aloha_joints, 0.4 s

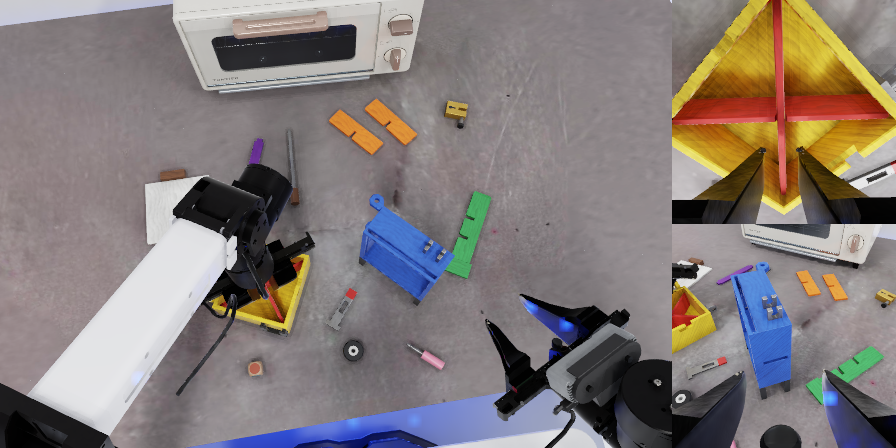R joints 26 28 30 -28 0 -1, 225 -198 190, 79 38 -47, 43 -90 0, 48. L joints -31 120 98 -71 6 -51, 323 90 60, -10 -5 -99, 35 -94 1, 21. Camera 153 10 764, 34 -4 -94, -14 -99 0
[-0.533, 2.103, 1.706, -1.236, 0.104, -0.887, 0.23, 0.445, 0.483, 0.523, -0.492, -0.003, -0.011, 0.54]

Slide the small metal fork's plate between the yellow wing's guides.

[-0.405, 1.884, 1.528, -1.140, 0.050, -0.360, 0.44, 0.445, 0.483, 0.523, -0.492, -0.003, -0.011, 0.54]
